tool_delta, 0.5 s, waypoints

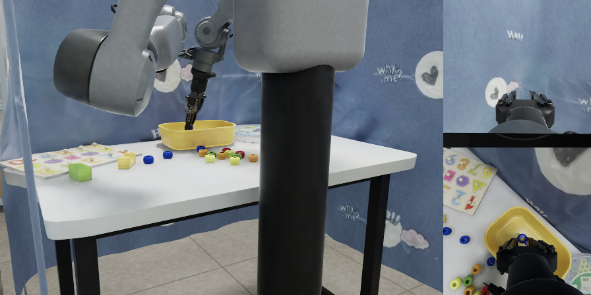R -106 208 1235, -24 96 13, 24 -7 97, 27. L -375 -35 973, -90 8 43, 43 0 90, 39. Camera 268, 0 22 98, 100 0 0

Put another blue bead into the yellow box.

R501500542500501499514 L500500500500500500501
